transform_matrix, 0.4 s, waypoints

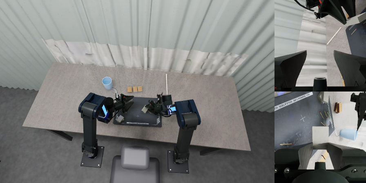R 332 -64 125, 24 74 -63, 26 58 77, 31. L 354 45 200, 54 -82 -19, -32 1 -95, 56. Camera -100 -21 1161, 48 3 -88, 6 -100 0
right matrix: -0.935 0.263 0.240 0.332 0.351 0.579 0.736 -0.064 0.055 0.772 -0.633 0.125; gripper: 0.031
left matrix: -0.777 -0.316 0.545 0.354 -0.576 0.007 -0.817 0.045 0.255 -0.949 -0.187 0.200; gripper: 0.056

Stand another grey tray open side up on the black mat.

right matrix: -0.919 0.280 0.278 0.356 0.356 0.284 0.890 -0.041 0.170 0.917 -0.360 0.152; gripper: 0.021
left matrix: -0.782 -0.313 0.539 0.351 -0.567 0.000 -0.824 0.045 0.258 -0.950 -0.177 0.201; gripper: 0.057
